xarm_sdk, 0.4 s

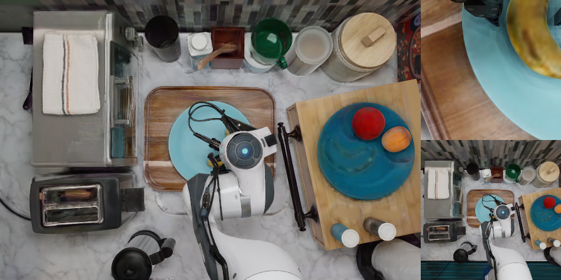R 509 -12 38, 1 0 -100, 41 91 0, 53. Camera 499 49 1082, 4 0 -100, -1 -100 0
arm.set_servo_cartesian([508.6, -12.2, 38.5, 179.9, 0.3, 155.9])
arm.set_gripper_position(509)

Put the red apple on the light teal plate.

arm.set_servo_cartesian([516.3, -55.1, 122.5, 179.9, -0.2, 147.7])
arm.set_gripper_position(847)
